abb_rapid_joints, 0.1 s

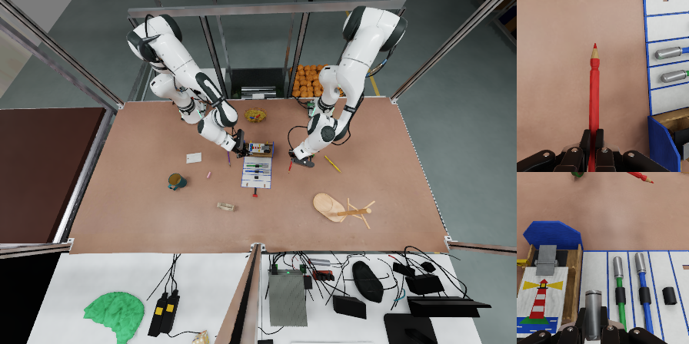R joints 48 15 -2 -128 77 156 -109, 403 -52 130, 3 61 -79, 100 -5 0, 17. L joints -11 9 -17 -132 -18 139 -2, 444 244 135, -11 -24 -96, -20 -95 26, 9. Camera 859 38 1039, -33 -2 -94, 0 100 -2
T_ROB_R: MoveAbsJ [48.2,14.8,-1.7,-128.4,76.9,155.8,-109.3], vmax, fine, tool0;
T_ROB_R: g_MoveTo 17.0;
T_ROB_L: MoveAbsJ [-10.8,8.6,-16.8,-131.8,-17.7,138.8,-2.3], vmax, fine, tool0;
T_ROB_L: g_MoveTo 9.2;

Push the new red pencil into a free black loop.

T_ROB_R: g_MoveTo 0.0;
T_ROB_L: MoveAbsJ [-10.4,5.7,-18.7,-135.1,-20.7,142.2,11.7], vmax, fine, tool0;
T_ROB_L: g_MoveTo 0.1;
